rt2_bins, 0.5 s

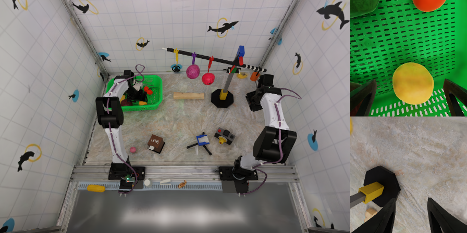R 347 -392 167, 41 -11 -91, -89 -29 -36, 37. L 455 266 59, 15 -22 -96, -13 -97 20, 80. Camera -177 1 945, 50 4 -87, 1 -100 -4

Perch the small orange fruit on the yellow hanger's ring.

0 128 128 128 128 128 128 159 128 128 126 128 128 129 46
